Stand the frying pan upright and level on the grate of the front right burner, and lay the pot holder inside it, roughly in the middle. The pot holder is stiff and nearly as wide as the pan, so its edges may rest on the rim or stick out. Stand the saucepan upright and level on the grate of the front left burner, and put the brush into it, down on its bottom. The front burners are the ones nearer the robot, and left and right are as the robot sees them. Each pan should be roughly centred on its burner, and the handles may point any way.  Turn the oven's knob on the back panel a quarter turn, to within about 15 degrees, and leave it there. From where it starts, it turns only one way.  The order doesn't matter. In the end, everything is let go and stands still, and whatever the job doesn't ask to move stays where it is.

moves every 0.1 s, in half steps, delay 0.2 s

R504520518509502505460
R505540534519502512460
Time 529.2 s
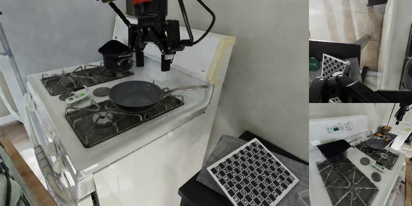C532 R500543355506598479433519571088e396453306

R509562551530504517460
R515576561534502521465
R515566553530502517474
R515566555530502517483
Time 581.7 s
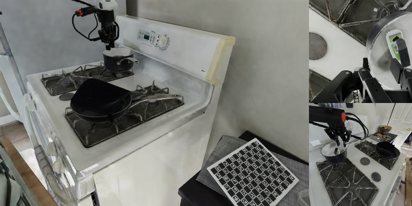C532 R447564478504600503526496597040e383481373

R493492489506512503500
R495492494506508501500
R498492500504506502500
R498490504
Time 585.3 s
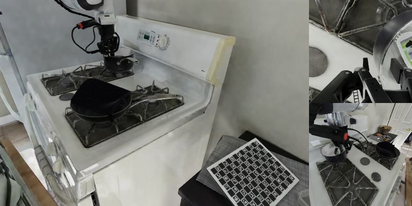C532 R446578476503600504536495593040e380485375

R496502500506494501500
R496502498506494501460
R496502498506494501460
R494502497504494504462
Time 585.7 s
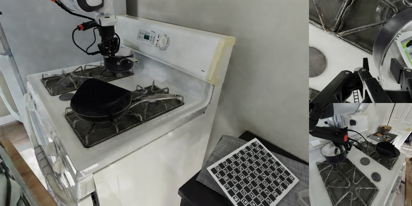C532 R446579476504600504536495593039e380485375

R490500495502496504473
R490498495502498504482
R490494497502498502491
R494494497500500502492
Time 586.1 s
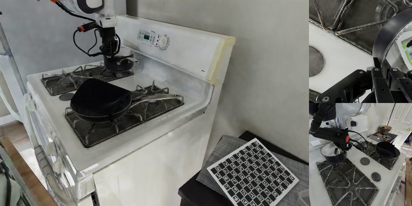C532 R447580476504600506534493594009e380485375

R496494498500500502492
R498494500
R500494500
R500494502
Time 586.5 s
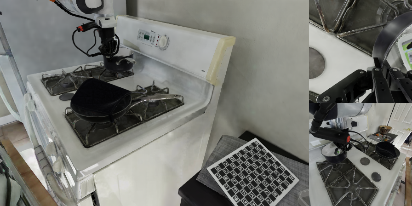C532 R446580476502600507534493594008e380484374

R500494502
R498478500
R496462496
R491448495
R491436489
R499444488
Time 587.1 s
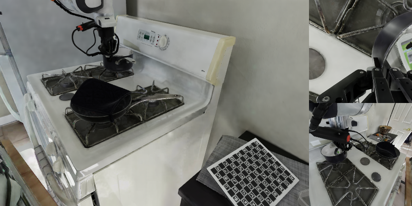C532 R445579476502600507533493594008e380483374

R503456490e491490489
R507472491498504496492e491498495
R511480493495504494492
R510484495495504494492
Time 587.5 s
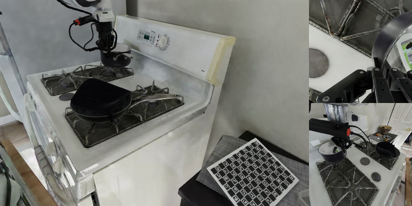C532 R443573476500600508532492594008e380481371

R510484497497502494492
R510484499497502494492
R510490501497502494492
R506496501
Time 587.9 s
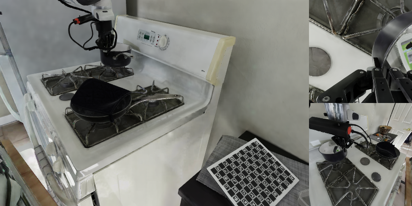C532 R443572475500600507533493594008e379480371

R504500504
R505500506
R505500506
R505500506
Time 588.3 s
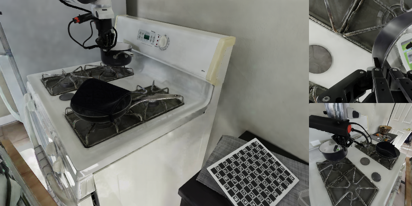C532 R444571474502600507533493594008e379480371

R505500506
R502500504
hold
R481500488500498502492
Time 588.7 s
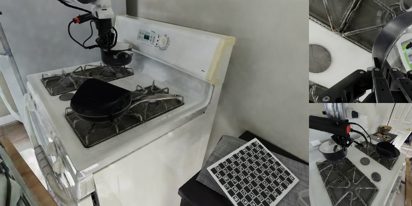C532 R444571475503600506533493594008e378481371

R460500475500494502492
R436500460500492502492
R415500445502488502492
R408500438502488504492
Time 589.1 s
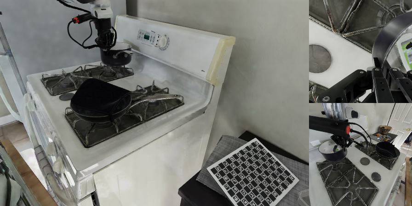C532 R442571474504600506532494594008e377481370

R406502434505488506492
R408504432507488505492
R414506433507488505492
R412508432507488505492e484446411
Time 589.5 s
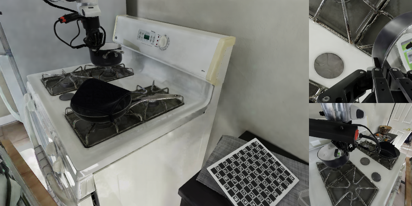C532 R430570468505600504527495596008e370477363

R410510432505488508492e486450411
R414512433505488506492
R414514435505488506492
R416514435504486504492
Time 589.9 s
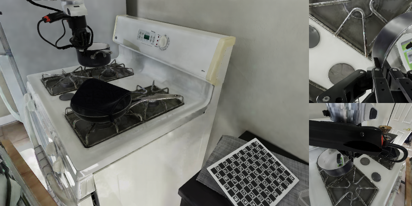C532 R418569460504600504521495598008e365472353

R418516437504488504492
R418518437504488504492
R422520439504488504492
R431522444504488504492
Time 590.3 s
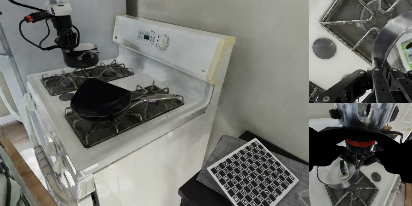C532 R405568453503600505516495599008e361469342

R448534454504490504492
R465542465504494502492
R477548472504496502492
R488542479
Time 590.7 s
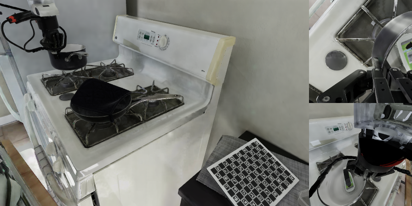C532 R395568446502600505510495599008e359467334

R491540487504498504492
R491540493504498504492
R491540495506498503492
R492542497506498503492
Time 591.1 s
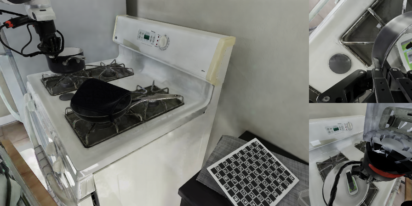C532 R393572444503600504509495599008e359467332

R494544497504500504492
R494544499505500506492
R496538498505500506492
R496532500507500505492
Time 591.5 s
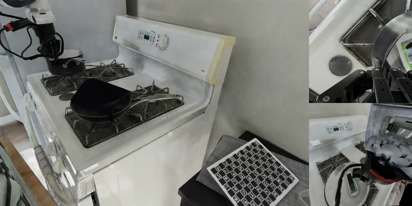C532 R393574443503600505508495600008e359467332

R496526500507500505492
R494524499507500505492
R494524499505498506492
R494524499504498504532
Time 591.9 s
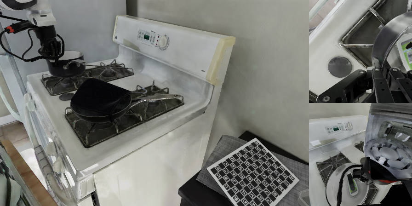C532 R393576443503600505509495599008e359467333

R496520498504498504532
R498514498504498502532
R497514492500498502523
R497516486496498502514
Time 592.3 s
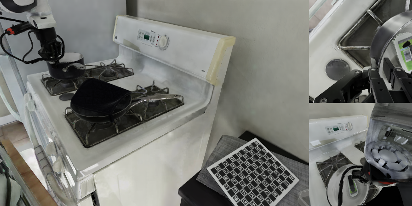C532 R392577445502600508510492599022e360466333

R497514486
R499508490
R502504496
hold
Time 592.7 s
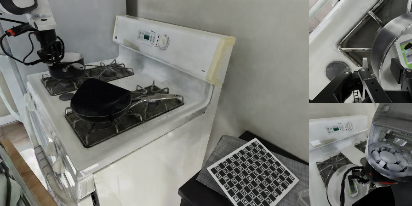C532 R392579444501600507509493599041e360466333

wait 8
R498472498
R498446496
R509412491500500500507
R523386484498498498507
R544396480498498496506
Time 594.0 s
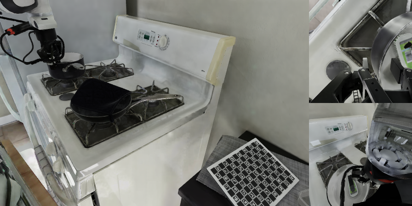C532 R392576444500600508509492599041e361466332

R560416477497498494500
R550450477495500492500
R532474477495500492500
R514486481495500492500
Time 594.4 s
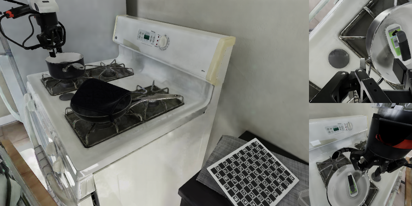C532 R397562443497600509509491599048e362464328

R506490481495498492500
R506490481495498492500
R508490481495498492500
R509492485495500492500
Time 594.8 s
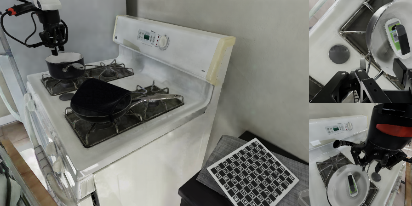C532 R399561443498600509509491599048e362463327

R507496489497502494500
R503500494
hold
hold
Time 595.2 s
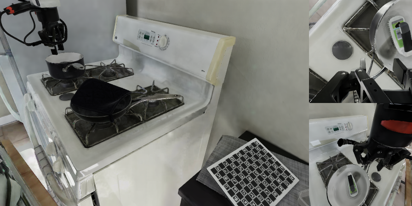C532 R400560441500600507508493599048e361464326

hold
hold
hold
R502502500e506496501
